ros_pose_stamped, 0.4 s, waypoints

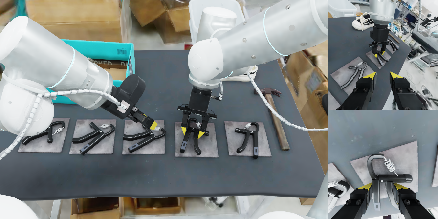R 698 -134 34, -36 12 -93, -31 -95 -1, 46. L 618 14 201, 10 -60 -79, -73 -59 35, 32. Camera 141 -4 849, 63 -3 -77, -2 -100 2
right_pose: {position: {x: 0.6982, y: -0.1338, z: 0.0343}, orientation: {x: -0.969, y: 0.156, z: 0.190, w: 0.033}}
right_gripper: {position: 0.0461}
left_pose: {position: {x: 0.6183, y: 0.0135, z: 0.2005}, orientation: {x: 0.874, y: -0.364, z: 0.170, w: 0.274}}
left_gripper: {position: 0.0320}

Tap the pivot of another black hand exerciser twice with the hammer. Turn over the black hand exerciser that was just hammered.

right_pose: {position: {x: 0.6989, y: -0.1348, z: 0.0261}, orientation: {x: -0.969, y: 0.157, z: 0.190, w: 0.029}}
right_gripper: {position: 0.0660}
left_pose: {position: {x: 0.6165, y: 0.0219, z: 0.2134}, orientation: {x: 0.868, y: -0.410, z: 0.182, w: 0.213}}
left_gripper: {position: 0.0324}
